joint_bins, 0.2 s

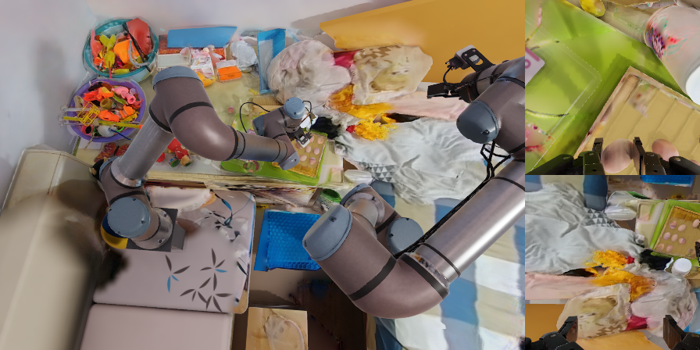R joints 46 -126 111 -94 -70 -42, 376 -474 598, 46 4 -89, -3 100 3, 88. L joints 30 -46 97 -142 -87 101, 445 -67 97, 5 2 -100, 33 -94 0, 34. Camera -154 8 1295, 34 2 -94, 7 -100 1

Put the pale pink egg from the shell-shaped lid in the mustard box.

128 128 128 128 128 128 255 126 129 125 130 127 128 1
